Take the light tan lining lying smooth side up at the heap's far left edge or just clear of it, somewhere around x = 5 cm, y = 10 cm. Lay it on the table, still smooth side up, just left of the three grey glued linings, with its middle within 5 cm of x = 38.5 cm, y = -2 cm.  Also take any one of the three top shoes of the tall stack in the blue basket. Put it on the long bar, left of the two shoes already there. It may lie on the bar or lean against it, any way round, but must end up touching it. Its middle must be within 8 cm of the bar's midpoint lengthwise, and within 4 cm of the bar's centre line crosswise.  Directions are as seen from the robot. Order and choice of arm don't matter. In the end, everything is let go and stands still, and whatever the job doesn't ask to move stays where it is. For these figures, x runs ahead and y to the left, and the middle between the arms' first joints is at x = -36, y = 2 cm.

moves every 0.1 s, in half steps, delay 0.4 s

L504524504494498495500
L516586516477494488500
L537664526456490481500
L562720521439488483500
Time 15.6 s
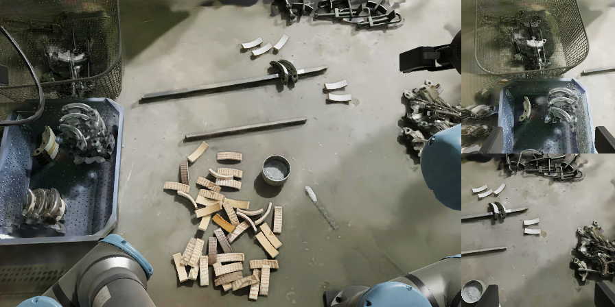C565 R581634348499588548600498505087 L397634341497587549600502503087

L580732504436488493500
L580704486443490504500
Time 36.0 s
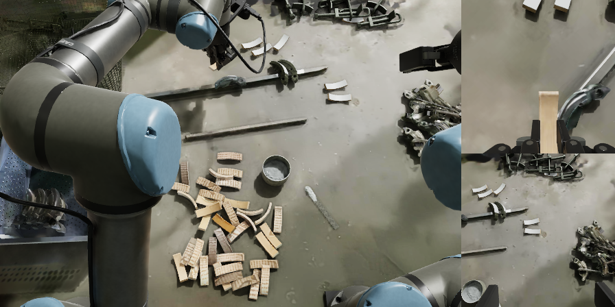C565 R581634348499588548600498505087 L489720417500600501575500434018

L505514529
L503508512
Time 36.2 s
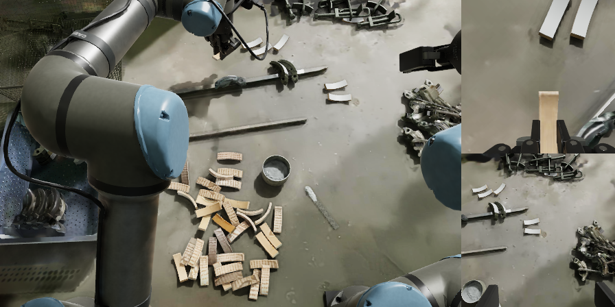C565 R581634348499588548600498505087 L492723428500600501575500434018

L502504504
hold
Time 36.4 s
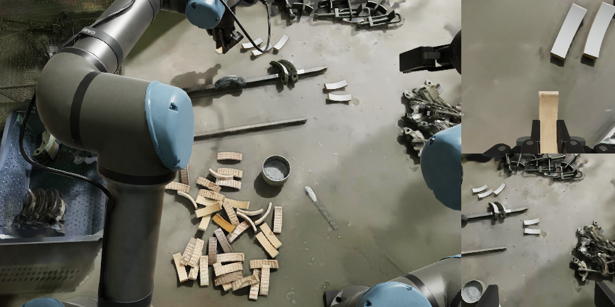C565 R581634348499588548600498505087 L492724432500600501575500434018

hold
L500504498
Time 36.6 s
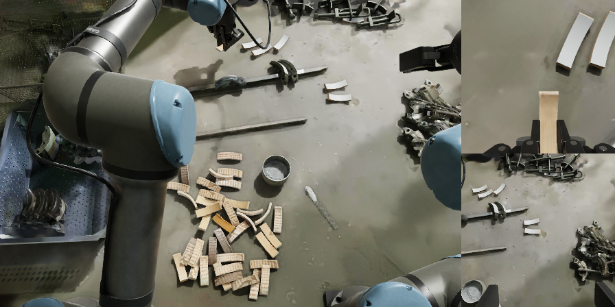C565 R581634348499588548600498505087 L493725435500600501575500434018

L500504498
hold
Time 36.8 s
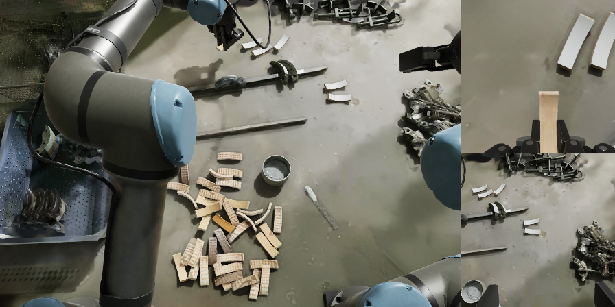C565 R581634348499588548600498505087 L493725435500600501575500434018

hold
hold
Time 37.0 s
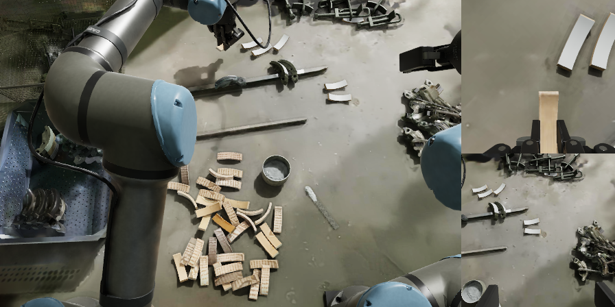C565 R581634348499588548600498505087 L493725435500600501575500434018

L500514500
L500524500
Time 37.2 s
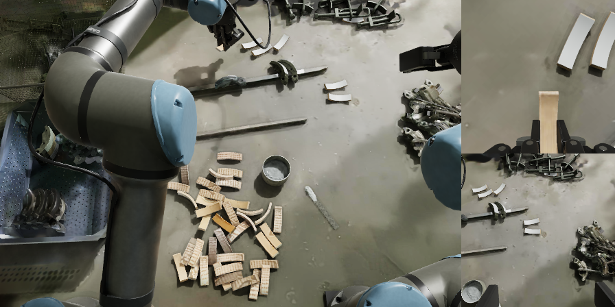C565 R581634348499588548600498505087 L493726435500600500575500434018

L500534500
L500534500
L500534500
L500532500
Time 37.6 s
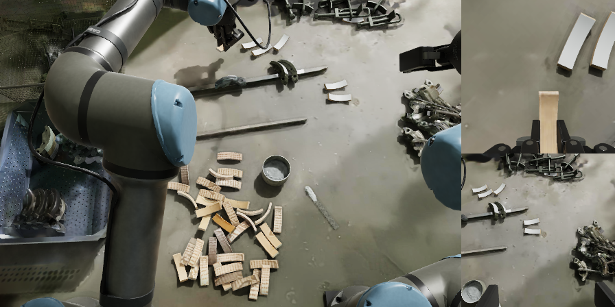C565 R581634348499588548600498505087 L493727435500600500575500434018

L500524500
L500518500
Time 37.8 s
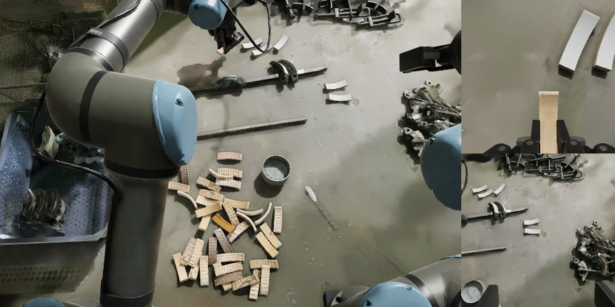C565 R581634348499588548600498505087 L493730435500600501575500434018

L500514500
L500514500
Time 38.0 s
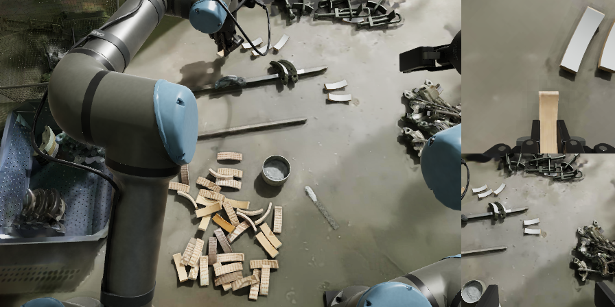C565 R581634348499588548600498505087 L493732435500600500575500434018

L500512498
L500508498
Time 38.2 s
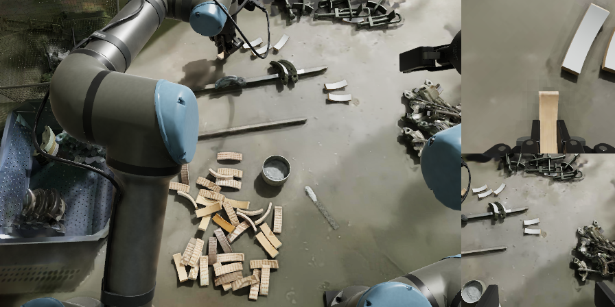C565 R581634348499588548600498505087 L493734435500600500575500434018

L500506500
L500502500498500500521
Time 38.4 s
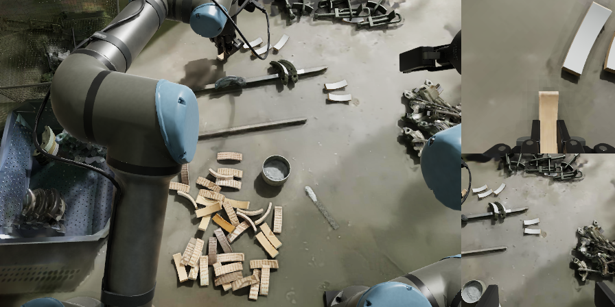C565 R581634348499588548600498505087 L493736435500600500575500434018

L500502500498500500521
L500502500500500500521
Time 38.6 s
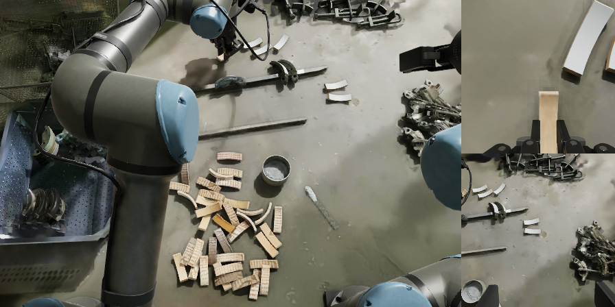C565 R581634348499588548600498505087 L493736435500600500575500434018

L500502500500500500513
hold
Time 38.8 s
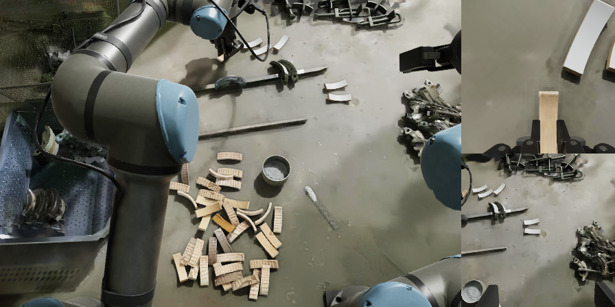C565 R581634348499588548600498505087 L493737435500600500575500434018

hold
hold
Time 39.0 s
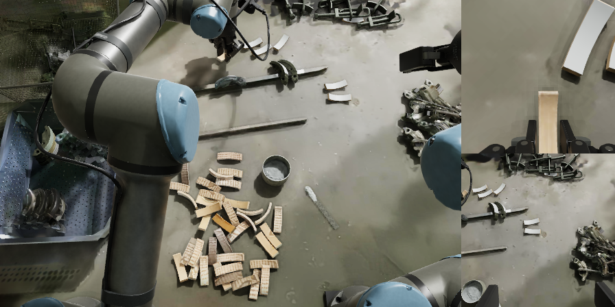C565 R581634348499588548600498505087 L493737435500600500575500434039

hold
hold
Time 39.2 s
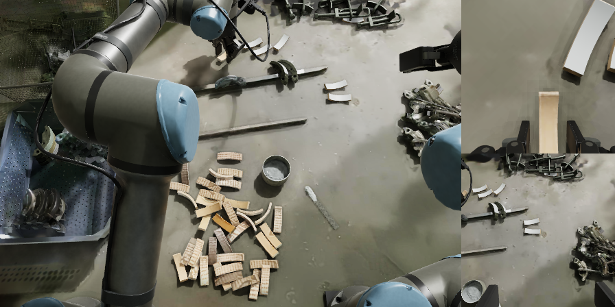C565 R581634348499588548600498505087 L493737435500600500575500434039

hold
hold
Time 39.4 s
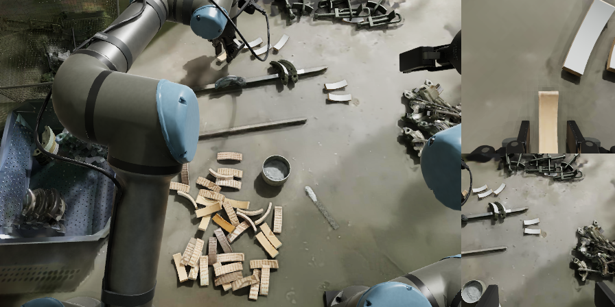C565 R581634348499588548600498505087 L493737435500600500575500434039

L500488500
L500476500
L500470502
L500464502502500500540
L500464502502500500540
L500460500502500500540
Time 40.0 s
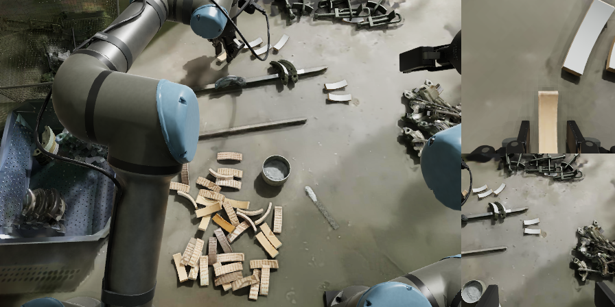C565 R581634348499588548600498505087 L493736435500600499575499434039

L500472500500500500534
L500482502500500500520
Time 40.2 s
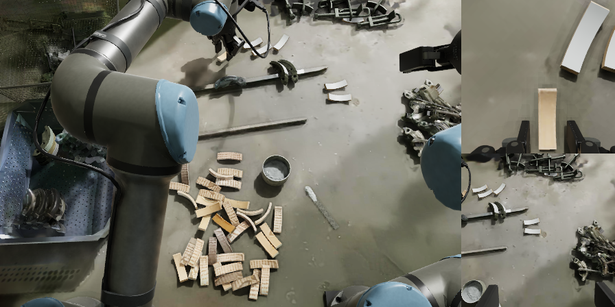C565 R581634348499588548600498505087 L493734435500600499575499434040

L500492502500500500508
hold
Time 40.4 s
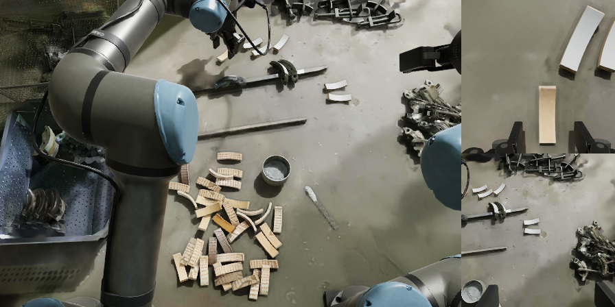C565 R581634348499588548600498505087 L493731435500600500575500434060

hold
hold
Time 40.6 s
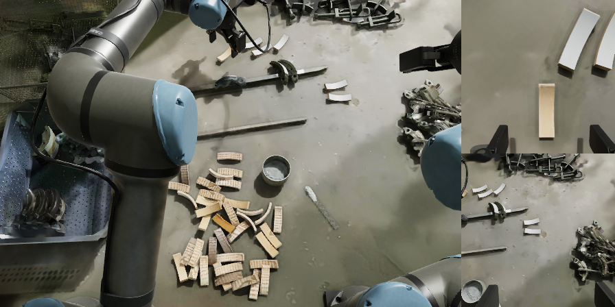C565 R581634348499588548600498505087 L493729435500600500575500434083

L491442493
L473336473
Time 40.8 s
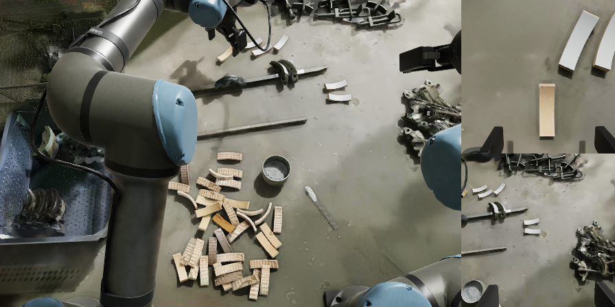C565 R581634348499588548600498505087 L493728435500600500575500434087

L464292462
L475360473
L493458491
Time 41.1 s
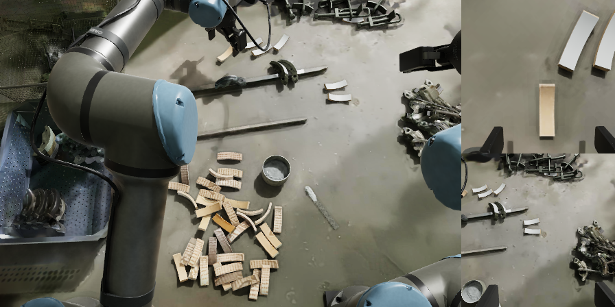C565 R581634348499588548600498505087 L493728435500600499575500434087

hold
hold
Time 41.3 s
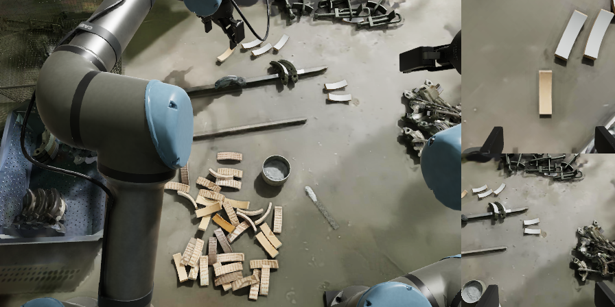C565 R581634348499588548600498505087 L489706431500600499575500434087

hold
hold
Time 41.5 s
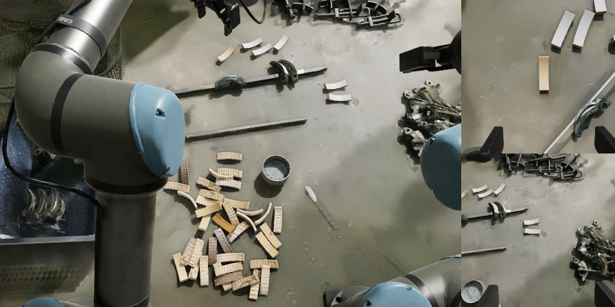C565 R581634348499588548600498505087 L488701430500600499575500434087

hold
hold
